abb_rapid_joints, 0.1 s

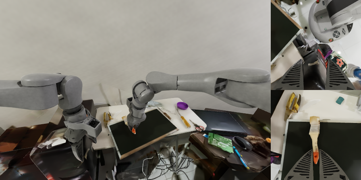R joints 36 -24 -99 -91 142 -43 -58, 527 36 60, 25 13 -96, 47 -88 1, 18. L joints -59 80 120 -147 -2 46 -77, 348 241 124, 0 0 -100, -94 34 0, 80. Base. Camera 45 27 615, 87 -1 -50, -1 -100 1
T_ROB_R: MoveAbsJ [36.2,-24.3,-99.2,-91.0,142.0,-43.1,-58.1], vmax, fine, tool0;
T_ROB_R: g_MoveTo 18.3;
T_ROB_L: MoveAbsJ [-59.5,79.5,119.5,-147.0,-2.2,46.4,-77.5], vmax, fine, tool0;
T_ROB_L: g_MoveTo 80.2;
Set_base [0.0,0.0,0.0];

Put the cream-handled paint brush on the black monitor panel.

T_ROB_R: MoveAbsJ [37.3,-23.4,-103.2,-90.6,141.6,-41.2,-55.1], vmax, fine, tool0;
T_ROB_R: g_MoveTo 0.0;
T_ROB_L: g_MoveTo 82.5;
Set_base [-0.1,0.0,0.0];
